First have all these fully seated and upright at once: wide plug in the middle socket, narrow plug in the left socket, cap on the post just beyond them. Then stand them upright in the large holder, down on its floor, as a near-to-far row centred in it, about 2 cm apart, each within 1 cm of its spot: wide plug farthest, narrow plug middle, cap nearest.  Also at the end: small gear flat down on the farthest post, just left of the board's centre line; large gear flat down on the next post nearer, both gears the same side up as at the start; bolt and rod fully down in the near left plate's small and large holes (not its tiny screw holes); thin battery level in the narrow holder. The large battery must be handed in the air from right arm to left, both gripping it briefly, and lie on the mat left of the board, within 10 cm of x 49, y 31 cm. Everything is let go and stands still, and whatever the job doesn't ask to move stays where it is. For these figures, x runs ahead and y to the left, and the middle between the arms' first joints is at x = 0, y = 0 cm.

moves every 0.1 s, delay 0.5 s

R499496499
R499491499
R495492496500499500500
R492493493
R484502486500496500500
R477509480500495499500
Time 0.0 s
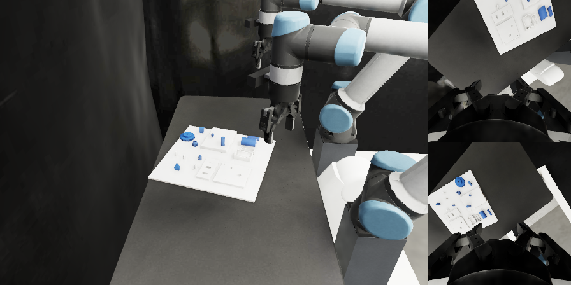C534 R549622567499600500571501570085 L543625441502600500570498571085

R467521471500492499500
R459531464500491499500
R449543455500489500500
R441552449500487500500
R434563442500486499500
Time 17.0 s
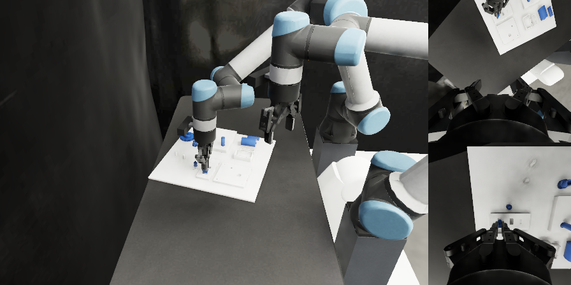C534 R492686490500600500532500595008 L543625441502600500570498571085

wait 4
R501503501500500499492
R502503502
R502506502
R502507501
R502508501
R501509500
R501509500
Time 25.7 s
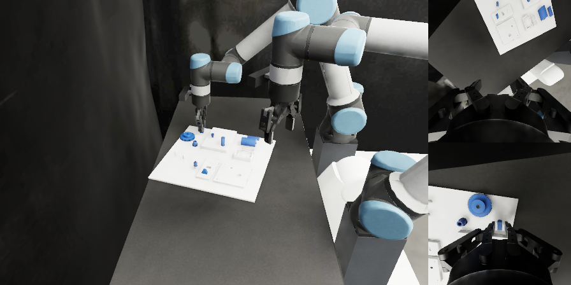C534 R487689562500600500519500598025 L543625441502600500570498571085

R500499500500501500475
hold
R499494500500500500485
R499489500500500501489
R500486498500500501489
R500485496500500501489
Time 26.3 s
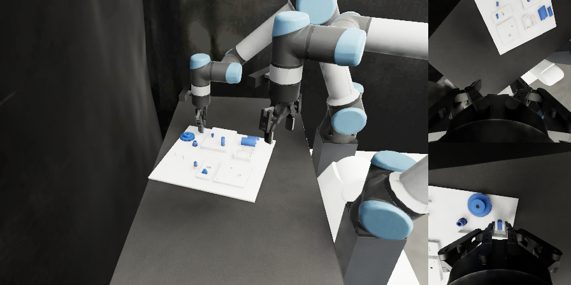C534 R487689562500600500519500598015 L543625441502600500570498571085

R501486485
R503487475500501500490
R505489454500502500490
R507490437500503500490
R510492417500505500490
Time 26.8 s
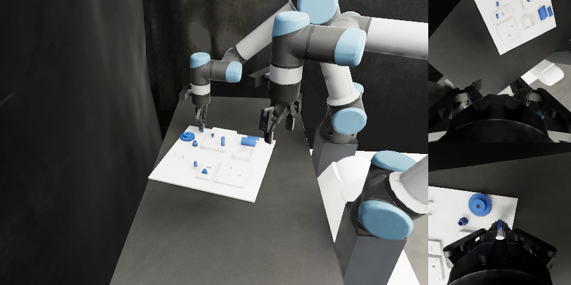C534 R487687562500600500520500598011 L543625441502600500570498571085

R512494402500505501490
R514496392500506501490
R515497386500506501490
R514499389500506500490
R514501395500506500490
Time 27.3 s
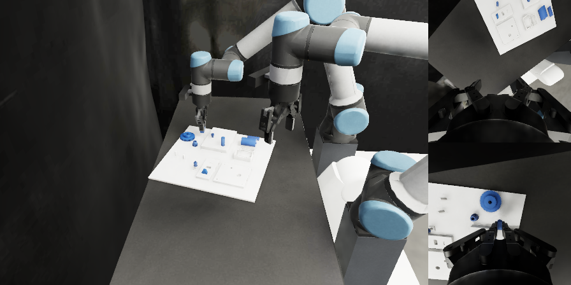C534 R488684548501600500523500597011 L543625441502600500570498571085

R512504411500505500490
R511506426500504500490
R508507447
R506508463
R504507478
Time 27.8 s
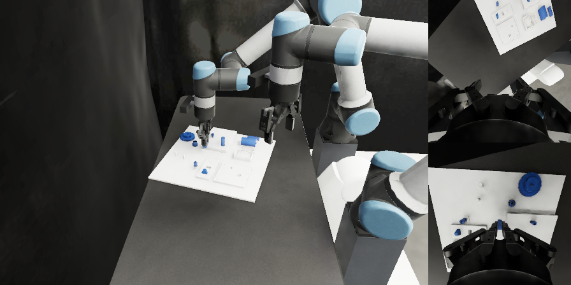C534 R492683518500600500528500596011 L543625441502600500570498571085

R502505487
R501504493
R500503496
R500502497
R500501498
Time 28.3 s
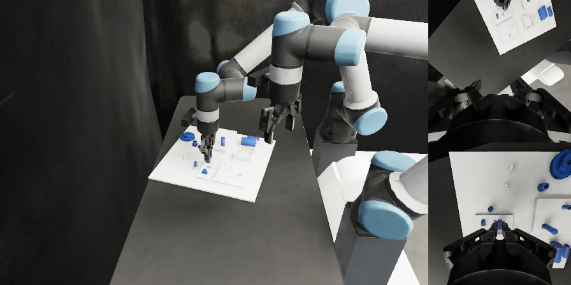C534 R495685501500600500532500595011 L543625441502600500570498571085

R500501498
hold
hold
hold
hold
hold
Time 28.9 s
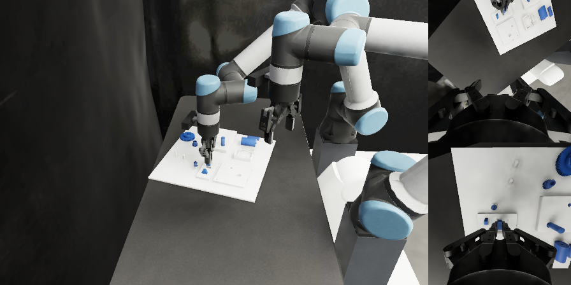C534 R495685499500600500532500595011 L543625441502600500570498571085

R501501500
hold
R501503500
R501504500
R502506500
R502508500
R502509501
R502509501
R502508501
R502507501
R502506501
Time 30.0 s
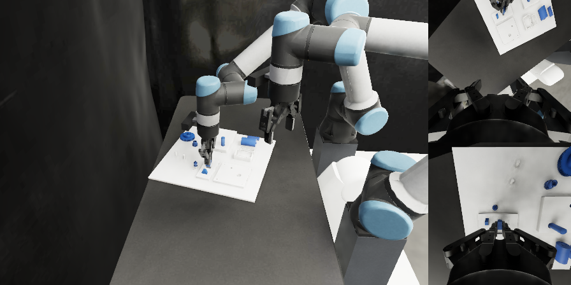C534 R495686499500600500532500595011 L543625441502600500570498571085

R502505501
R502505501
R502505501
R502505501
R502505501
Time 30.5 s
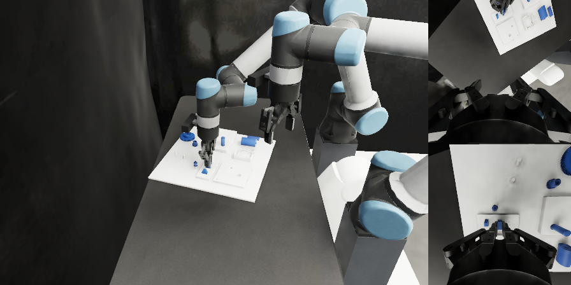C534 R495688499499600500532500595011 L543625441502600500570498571085

R502504501
R502503501
R502503501
R502503501
R502503501
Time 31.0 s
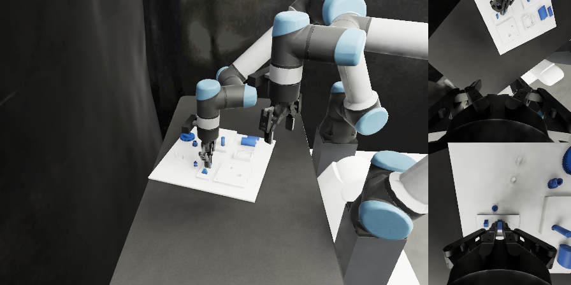C534 R495689499499600500532500595011 L543625441502600500570498571085

R502503501
R502503501
R502503501
R502503501
R502503501
R502503501
R502503501
R502503501
R503502501
R505501501
R504501502
R504501503
R503501503
R502501503
R500500502
R499500501
R499500500
R498500499
R499499499
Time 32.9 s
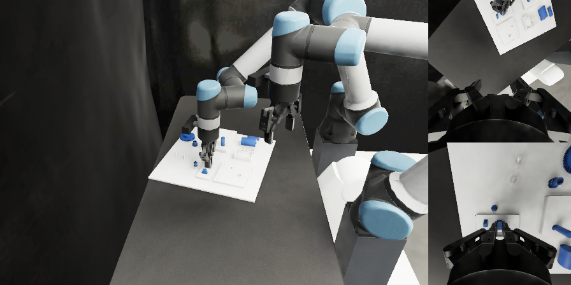C534 R495690499500600500532500595011 L543625441502600500570498571085

R500499498
R501499498
R502499499
R503499500
R504499500
R504499501
R503499502
R501499502
R500500501
hold
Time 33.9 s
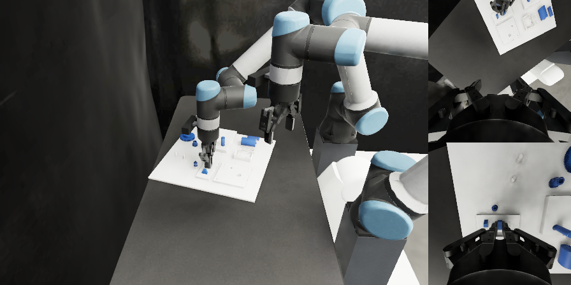C534 R495690498500600500532500595011 L543625441502600500570498571085

R499500501
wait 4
R500500501500500500514
R500500501500500500511
R500500501500500500511
R500500501500500500511
R500496500500500500507
